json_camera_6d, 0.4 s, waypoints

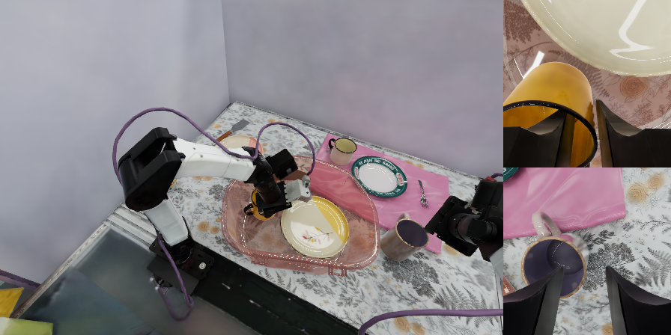R 485 169 599, 41 11 91, 74 54 -40, 44. L 56 143 753, 35 60 72, 7 75 -66, 21. Camera 726, 1 -64 -77
{"right": {"position": [0.485, 0.169, 0.599], "rotation": [0.535, -0.833, -0.143, 0.739, 0.543, -0.399], "gripper": 0.044}, "left": {"position": [0.056, 0.143, 0.753], "rotation": [0.933, -0.284, -0.222, 0.072, 0.751, -0.656], "gripper": 0.021}}

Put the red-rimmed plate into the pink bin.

{"right": {"position": [0.485, 0.169, 0.599], "rotation": [0.535, -0.833, -0.143, 0.739, 0.543, -0.399], "gripper": 0.045}, "left": {"position": [0.051, 0.026, 0.673], "rotation": [0.924, -0.381, -0.022, 0.305, 0.772, -0.558], "gripper": 0.022}}
